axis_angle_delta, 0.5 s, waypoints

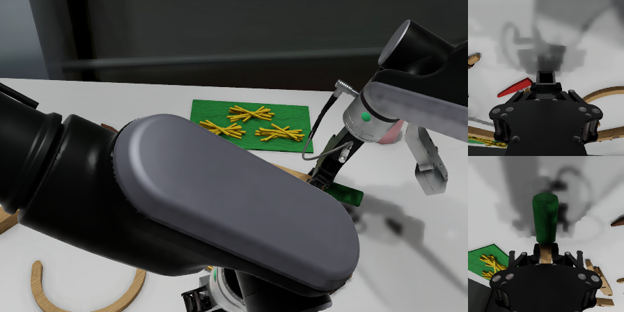R 582 -124 36, 15 30 -94, -90 44 0, 16. L 387 20 40, 38 13 -92, -31 95 1, 23. Camera 89 35 577, 71 -6 -71, -3 -100 5

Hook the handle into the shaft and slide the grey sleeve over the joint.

right position: -2.2 0.0 1.1; rotation: 0.02 0.02 1.00 12.6; gripper: 0.0
left position: 2.5 0.9 1.1; rotation: 0.02 0.22 -0.98 20.9; gripper: 0.0
